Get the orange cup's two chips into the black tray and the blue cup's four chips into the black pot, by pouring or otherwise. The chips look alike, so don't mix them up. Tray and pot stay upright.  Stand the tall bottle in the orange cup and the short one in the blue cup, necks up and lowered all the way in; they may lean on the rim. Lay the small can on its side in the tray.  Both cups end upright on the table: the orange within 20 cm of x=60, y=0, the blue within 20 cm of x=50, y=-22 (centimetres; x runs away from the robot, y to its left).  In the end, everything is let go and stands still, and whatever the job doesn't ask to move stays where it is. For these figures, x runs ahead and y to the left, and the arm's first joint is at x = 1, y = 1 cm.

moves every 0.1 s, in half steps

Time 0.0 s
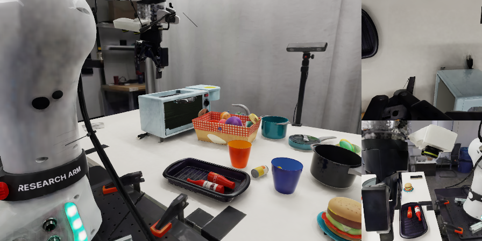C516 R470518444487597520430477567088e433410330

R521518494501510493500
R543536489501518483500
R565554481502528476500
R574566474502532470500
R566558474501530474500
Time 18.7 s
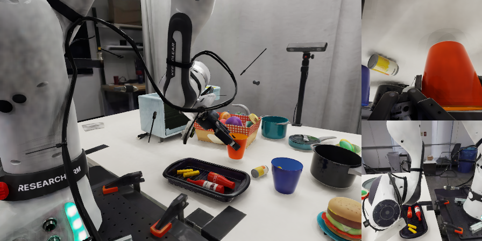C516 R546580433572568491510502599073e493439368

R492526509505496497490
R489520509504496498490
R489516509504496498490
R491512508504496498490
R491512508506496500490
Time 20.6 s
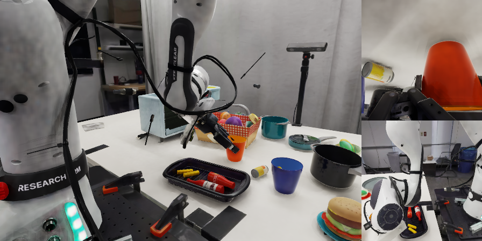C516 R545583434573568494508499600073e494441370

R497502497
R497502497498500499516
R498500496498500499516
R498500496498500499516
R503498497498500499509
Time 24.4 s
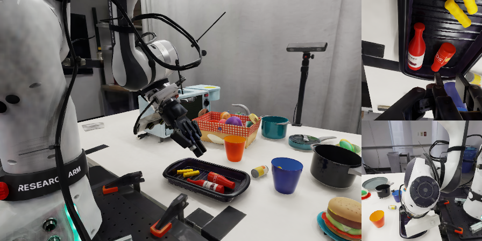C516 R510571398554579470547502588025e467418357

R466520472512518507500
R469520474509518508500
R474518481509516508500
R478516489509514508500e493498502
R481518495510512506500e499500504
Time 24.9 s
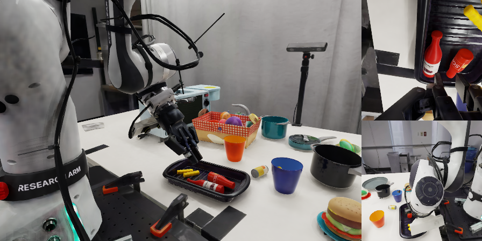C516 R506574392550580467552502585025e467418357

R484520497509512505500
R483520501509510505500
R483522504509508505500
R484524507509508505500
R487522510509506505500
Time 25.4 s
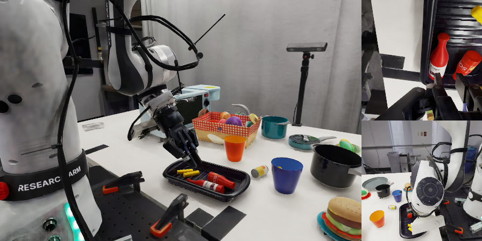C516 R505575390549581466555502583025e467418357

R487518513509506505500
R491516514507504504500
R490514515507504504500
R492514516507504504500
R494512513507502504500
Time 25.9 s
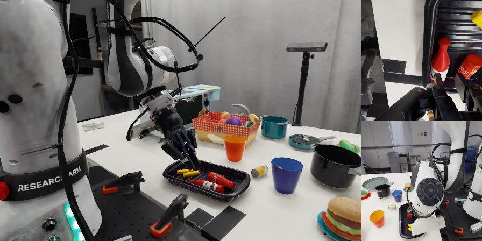C516 R504577390547582467557501582025e468418357

R498508512
R501506508
R502502504
hold
hold
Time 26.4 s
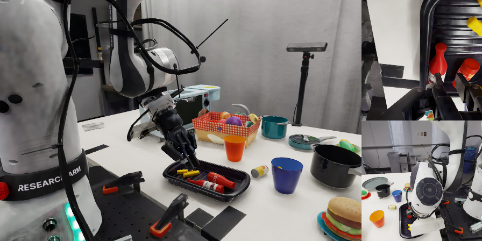C516 R504578392546583468557500582025e470419358

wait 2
R501512498
R501526498
R500540497
R500546497
R499542502
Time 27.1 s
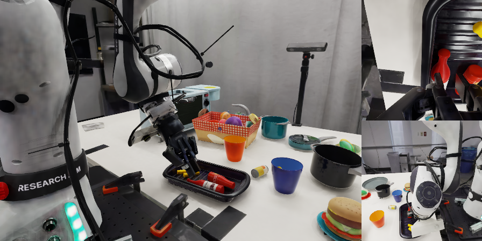C516 R504583390545583468557501582025e471421362

R499534504
R498526506
R496520505e396518596
R495518503e392522592
R496514502e407522576
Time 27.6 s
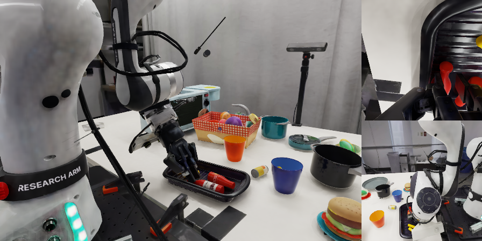C516 R504587391545584470555500583025e461424375

R498514499e422524565
R498516496
R499514492
R499510492
R501506493
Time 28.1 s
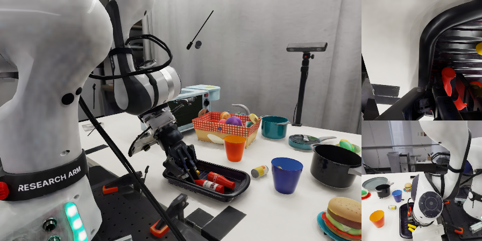C516 R504589392547583470555499584025e452427383

R500504494
R498502496
R497502495
R495502496
R497502497
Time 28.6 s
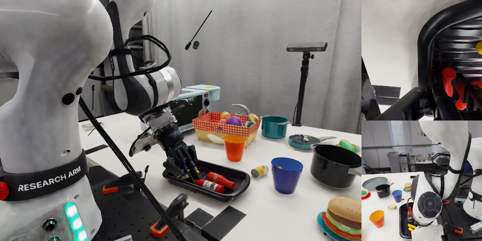C516 R504589391547583469557499582025e452428384

R498502496
R500500497
R501500496
hold
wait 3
R500498500499498502475
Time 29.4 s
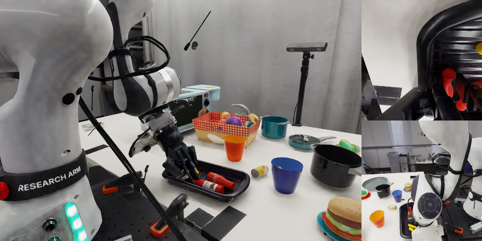C516 R504590391547583468557499582023e451428384

R500498500499498502475
R500498500500498500479
R500498500500500500486
R497500500500500500486
R497500500500500500486
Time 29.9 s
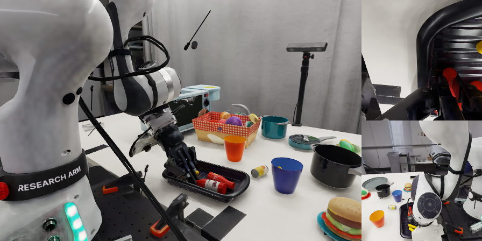C516 R504590391547582468556500583014e451428384

hold
hold
hold
hold
R495476496
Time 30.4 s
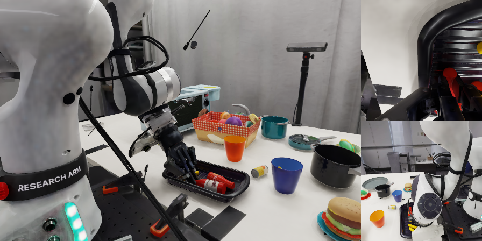C516 R504590391547582468556500583014e451427383

R494452492503500503490
R499424502509502511490
R505398509517504517490
R518390525527506527490
R528390532533508535490
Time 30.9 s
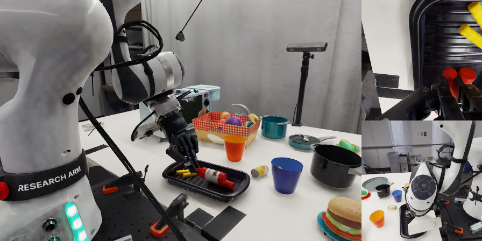C516 R506580394538589473558499581014e453420371

R535398540539508541490
R540408546542506540490
R540418552542506540490
R540424555542504540490
R541430560542504540490
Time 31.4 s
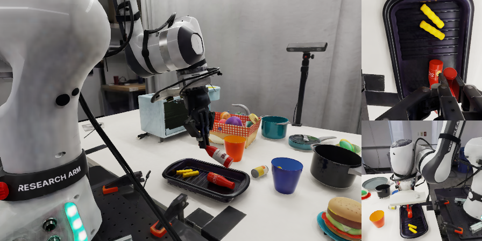C516 R513566403512599495564496577014e456413352

R548432567542504540490
R555430572541504542490
R557428579541504545490
R562430585542504546490
R566438584539502543490
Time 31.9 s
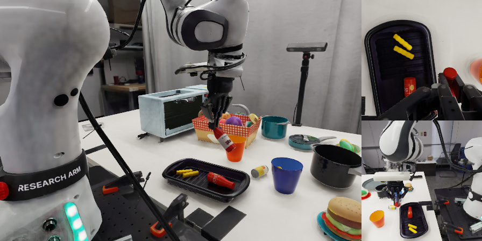C516 R522554415487596523570492571014e458414352

R567450579535502542490
R567462579533502541490
R565472581532502543490
R564482580531502541490
R550494562521500531490
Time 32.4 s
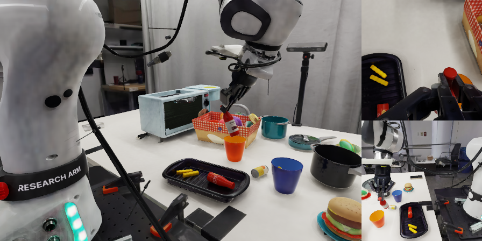C516 R533545428467582547574492567014e465419362

R543506554518500531490
R534512550518500531490
R530512546520500532490
R523512532514498524490
R517516520512498523490
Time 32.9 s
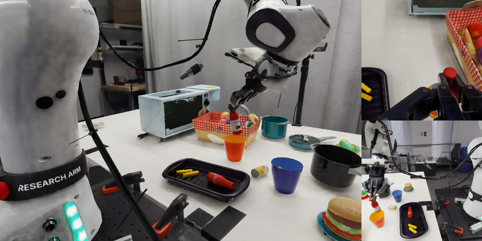C516 R540546434457570557576494564014e475428371

R511516515512498523490
R508516512514498524490
R506516508514498524490
R505514507510498519490
R500514506509498518490
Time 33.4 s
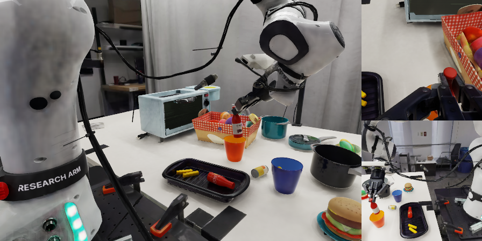C516 R543549434452562562577496563014e482434374

R496514507507498516490
R496512507507498516490
R494508508504498514490
R492504506503498513490
R491500508503498513490
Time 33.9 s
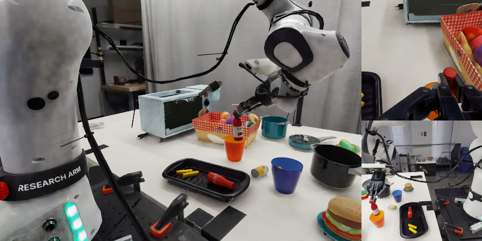C516 R544551434451559564578496563014e485436374

R491496508502498510490
R491496508502498510490
R489496507502498510490
R492498504501498508490
R494500500499498507490
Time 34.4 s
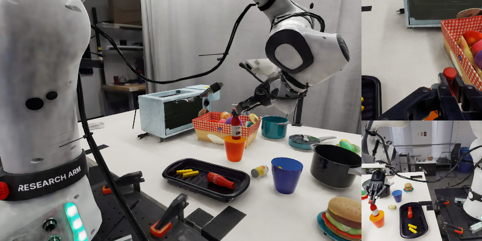C516 R543551435449557565577497564014e486437374

R497500500498500506490
hold
hold
hold
R498500496
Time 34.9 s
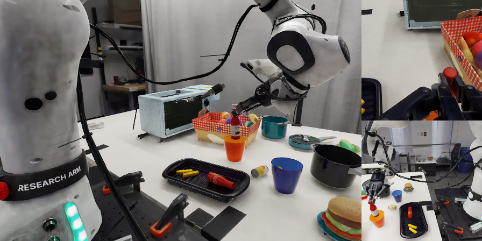C516 R543550436448556565577499563014e487438374

R497500495
R498500496
hold
hold
R498518499
R496538499
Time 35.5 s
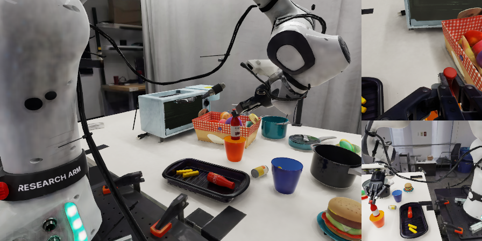C516 R542551435447556564577500564014e487438374

R496558499
R498570499
R504566501
R512560505505500494490
R515550510506502492490
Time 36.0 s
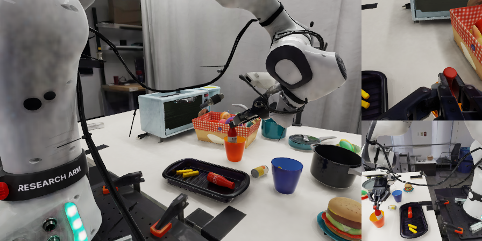C516 R540561434445556562576504565014e490442377

R518542513506504492490
R518532513506504492490
R517528511506504492490
R517528511506504492490
R517528511506504492490
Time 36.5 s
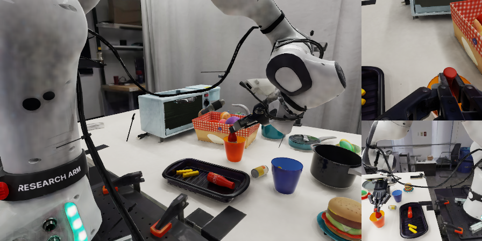C516 R540565434445556562576504565014e492445378

R515528510505504491490
R515526510505504491490
R514524512506504492490
R514520512506504492490
R515518510506504492490
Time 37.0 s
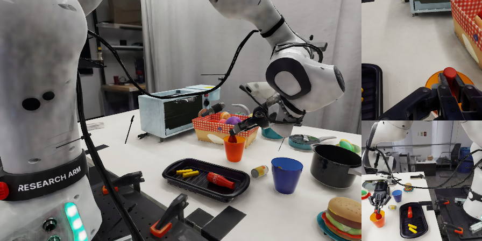C516 R540567434445556561576504565014e492447378

R515516510506504492520
R515514510506504492520
R515512510506504492520
R514512509506504492511
R510510506505504494500
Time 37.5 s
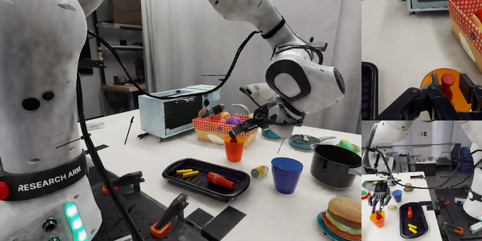C516 R542568435446556563576501564034e493447378

R505508504
R502504501
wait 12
R499496502
R499496502
hold
hold
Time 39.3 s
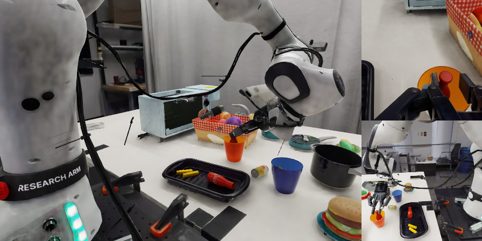C516 R542569435448556564577499564034e493448378

hold
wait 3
R499480489
R500458479
R512432455497502500500
R521414431496502499500
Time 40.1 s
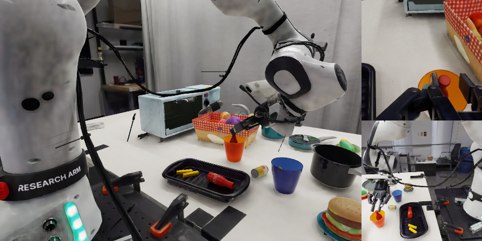C516 R543564433449556565578497563034e492444376

R529422412493504499511
R530436402493508502511
R526454404492508504508
R524472403492508506518
R526484404491506505518
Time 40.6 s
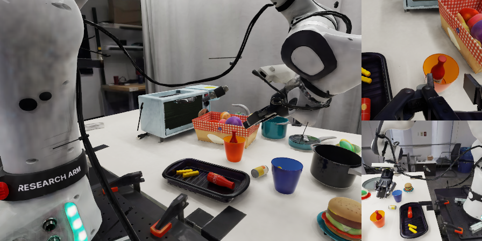C516 R551555418456560567582496557048e490437369

R527490405491506505518
R530494405491506505537
R530494405493506505527
R530496405493504505524
R531502404492504504516
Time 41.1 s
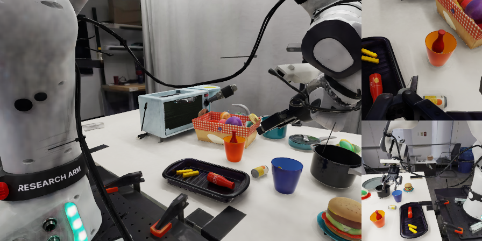C516 R558556402462563568586498551085e493436364

R533508402493504502507
R533512405493504502500
R534522406493502502500
R534532406493502502500
R534538413492500501500
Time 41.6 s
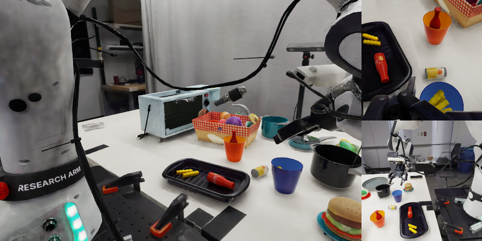C516 R565557386469565569590498543088e496437359

R528534432493498502500
R525538448493496502500
R522540458493496502500
R520542464493496502500
R520542467493496502500
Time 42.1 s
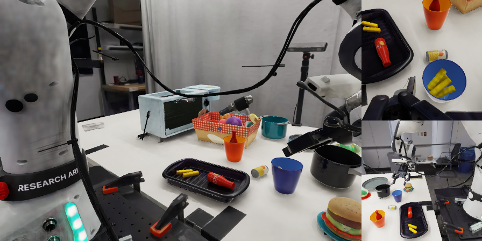C516 R567563378470567568591499541088e499440358

R522538471494496500500
R522534474494496500500
R521532481
R519530487
R518532491
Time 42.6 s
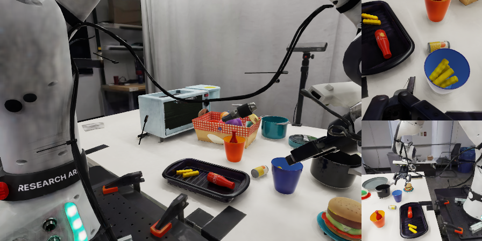C516 R568566375470568567591500541088e501443358

R516532493498498499500
R517526496
R517520496
R515516494
R515512494
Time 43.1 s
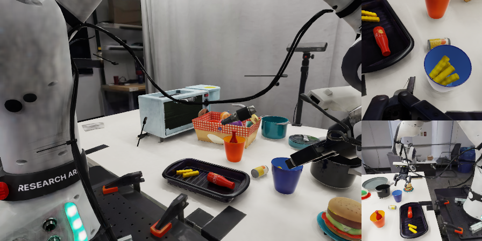C516 R568568375471568567591500541088e502444358

R515512494
R514512496
R510510498
R506506500
hold
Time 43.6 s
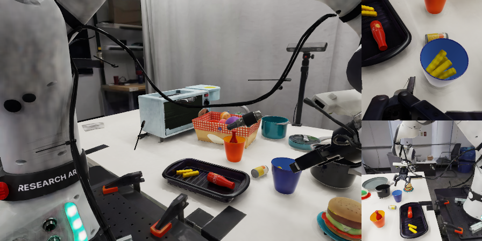C516 R570571374471569566591499541088e504446358

R497496503
R496492502
R496492502
R496494502
R497494500
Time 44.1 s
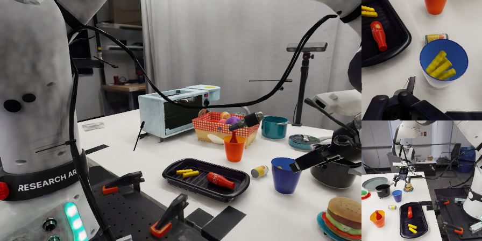C516 R570571375470569566591499542088e504447359

R497496500
R497496500
R498496499
R498496499
R495514506
R491530514
R488550524
R484570528
R483572530
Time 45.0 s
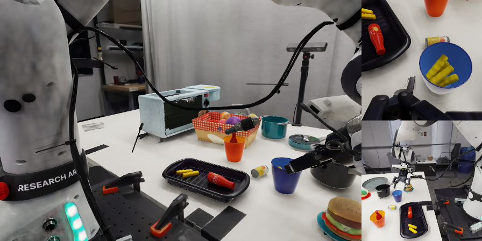C516 R568574379469567568591500542088e505448359

R483566530
R486550530
R486538530494500498500
R489528522494500498500
R492522516493502496500
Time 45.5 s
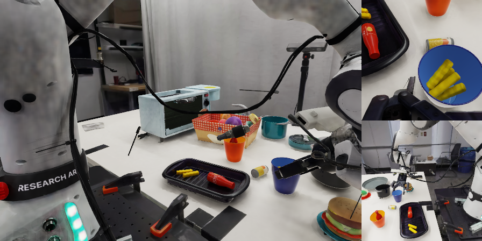C516 R566580384468566568591500542088e506451361

R494520510493502496500
R493520505493502496500
R495518503494502498460
R494516500494502498460
R496516499494502498460
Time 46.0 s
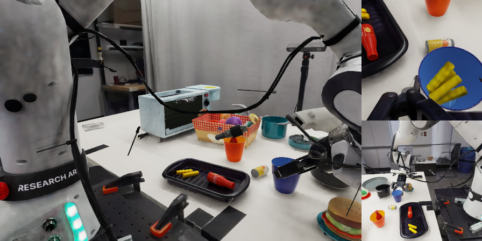C516 R565581386468566568591500542074e506451362

R496516499494502498460
R496516499494502498460
R496516499494502498460
R496516499494502498490
R496516499494500498490
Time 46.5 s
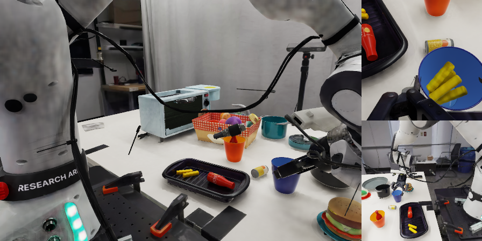C516 R565581386469567568591500542074e505450362

R496516499
R496516499
R495500496494500498490
R494482492491500498490
R493458489484500494490
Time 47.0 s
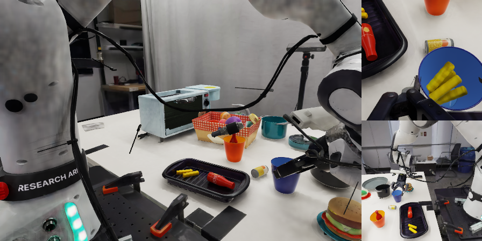C516 R565581386471568567591499541074e504449363

R493434486477500494490
R492412488470502493490
R489398491465502492490
R485408496471502494490
R483424496477502496490
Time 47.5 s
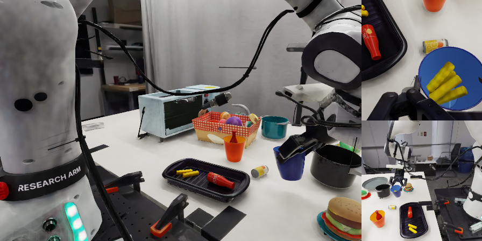C516 R566569385476581554591500541074e494438365

R482450490486502498490
R484470484492502501490
R489482483495500503490
R492486485495500503490
R495486488
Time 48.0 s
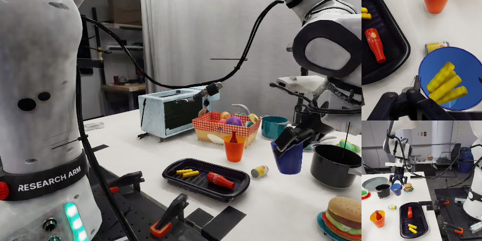C516 R565566385478583552592500540074e490434365

R496484489
R498484493
R497486497
R497492500
R496496502
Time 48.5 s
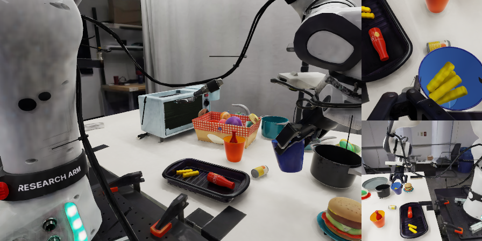C516 R565564384477584550592501540074e489433364

hold
hold
hold
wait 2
R527494489493502496490
R555484478484504494490
